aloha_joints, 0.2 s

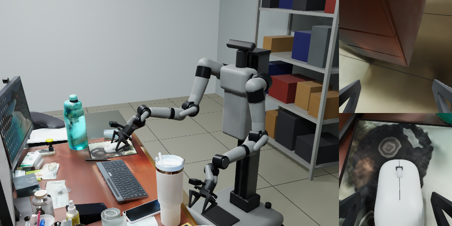R joints -17 -10 18 -85 -10 58 -1, 687 -277 24, 68 -17 -71, -24 -97 -1, 88. L joints 5 13 1 -96 0 41 0, 593 281 -103, 73 13 -67, 0 -98 -20, 89. Torso joints 520. Base. Camera 1493 1233 828, -58 -74 -34, -79 62 0
[0.085, 0.234, 0.009, -1.683, -0.001, 0.718, 0.001, 0.99, -0.305, -0.178, 0.317, -1.480, -0.181, 1.005, -0.020, 0.97, 0.520, 0.000, 0.000, 0.000]

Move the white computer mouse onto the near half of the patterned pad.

[0.085, 0.234, 0.009, -1.683, -0.001, 0.718, 0.001, 0.99, -0.307, -0.178, 0.319, -1.475, -0.181, 1.002, -0.020, 1.00, 0.520, 0.000, 0.000, 0.000]
